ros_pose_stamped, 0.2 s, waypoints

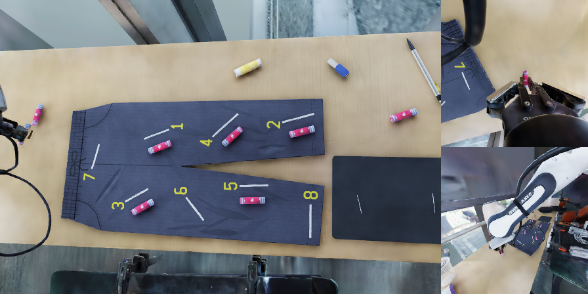R 621 412 33, 2 1 -100, 32 95 2, 13. Camera 454 -191 850, 17 18 -97, 5 -98 -17
pose: {position: {x: 0.6214, y: 0.4119, z: 0.0326}, orientation: {x: 0.165, y: 0.986, z: 0.008, w: 0.008}}
gripper: {position: 0.0132}

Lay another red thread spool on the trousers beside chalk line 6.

pose: {position: {x: 0.6137, y: 0.4048, z: 0.0398}, orientation: {x: 0.165, y: 0.986, z: -0.002, w: 0.000}}
gripper: {position: 0.0002}
